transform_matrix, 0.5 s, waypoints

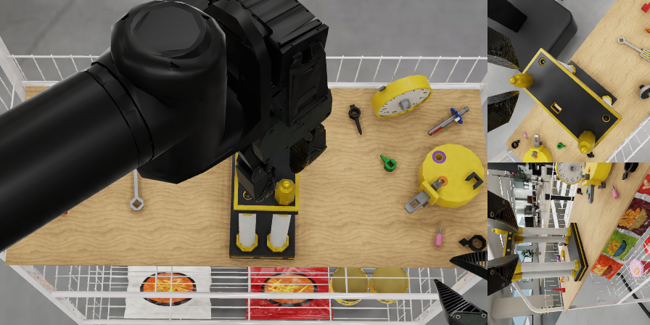R 425 -196 188, 60 72 -34, -77 64 1, 28. L 505 -7 281, -12 -9 -99, 63 -77 -1, 28. Camera 238 30 1025, 35 0 -94, 1 -100 0
right matrix: -0.224 -0.767 0.601 0.425 -0.259 0.642 0.722 -0.196 -0.940 0.006 -0.342 0.188; gripper: 0.028
left matrix: 0.764 0.634 -0.117 0.505 0.628 -0.773 -0.089 -0.007 -0.147 -0.006 -0.989 0.281; gripper: 0.028

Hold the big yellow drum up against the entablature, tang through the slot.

right matrix: -0.224 -0.767 0.601 0.425 -0.259 0.642 0.722 -0.196 -0.939 0.006 -0.343 0.188
left matrix: 0.764 0.635 -0.113 0.506 0.628 -0.772 -0.093 -0.007 -0.146 0.000 -0.989 0.288; gripper: 0.029
